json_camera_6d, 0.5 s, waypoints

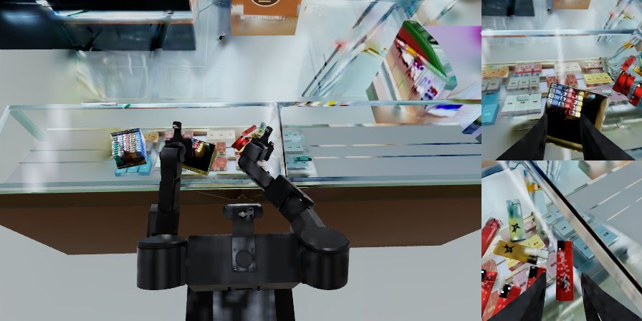R 115 -63 1338, 38 -18 91, 84 48 -26, 36. L -221 -73 1189, 12 -35 93, 99 5 -11, 33. Camera 1181, 1 -49 -87
{"right": {"position": [0.115, -0.063, 1.338], "rotation": [0.385, -0.861, -0.332, 0.842, 0.475, -0.256], "gripper": 0.036}, "left": {"position": [-0.221, -0.073, 1.189], "rotation": [0.009, -0.937, -0.351, 0.993, 0.050, -0.107], "gripper": 0.033}}

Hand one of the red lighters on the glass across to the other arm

{"right": {"position": [0.118, -0.050, 1.360], "rotation": [0.395, -0.861, -0.321, 0.838, 0.481, -0.258], "gripper": 0.036}, "left": {"position": [-0.221, -0.074, 1.188], "rotation": [0.013, -0.936, -0.353, 0.993, 0.054, -0.105], "gripper": 0.034}}
